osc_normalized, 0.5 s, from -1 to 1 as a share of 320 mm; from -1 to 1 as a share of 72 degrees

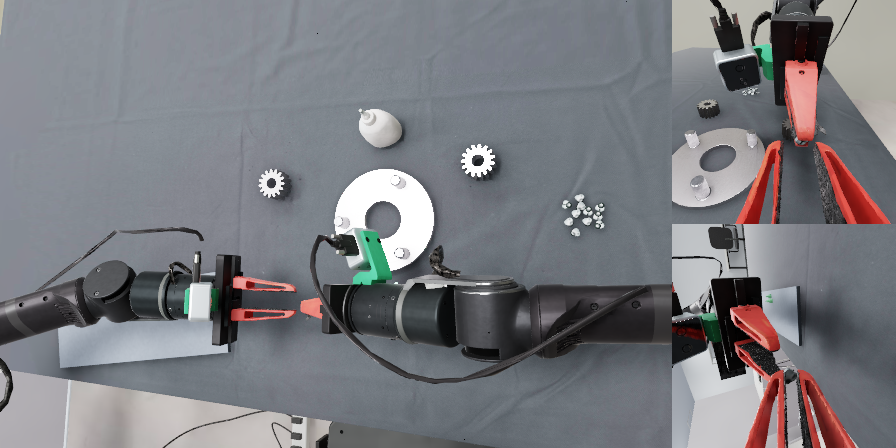R 248 63 110, 0 93 -37, 0 -37 -93, 8. L 256 98 109, -1 -99 -14, -100 1 1, 21. Camera 298 -197 703, 8 36 -93, 3 -93 -36

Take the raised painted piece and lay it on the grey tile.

[0.003, -0.002, -0.002, 0.001, -0.001, -0.001, 1.00, -0.005, -0.011, 0.001, 0.000, 0.000, 0.000, 0.59]
